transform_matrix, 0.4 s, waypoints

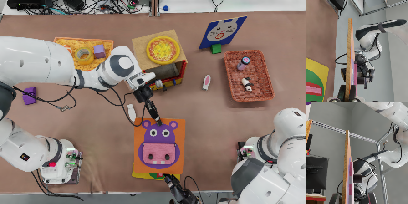R -121 -30 169, 68 63 37, -48 1 88, 40. L 99 1 266, -78 -48 -41, -46 -1 89, 5. Camera -98 23 1034, 35 0 -94, -1 -100 -1
right matrix: -0.551 -0.478 0.684 -0.121 0.776 0.008 0.630 -0.030 -0.307 0.878 0.367 0.169; gripper: 0.040
left matrix: 0.433 -0.460 -0.775 0.099 -0.875 -0.009 -0.483 0.001 0.215 0.888 -0.406 0.266; gripper: 0.005

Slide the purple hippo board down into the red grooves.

right matrix: -0.548 -0.469 0.692 -0.138 0.783 0.003 0.622 -0.042 -0.294 0.883 0.366 0.145
left matrix: 0.438 -0.458 -0.774 0.101 -0.874 -0.013 -0.486 0.000 0.213 0.889 -0.405 0.268; gripper: 0.000
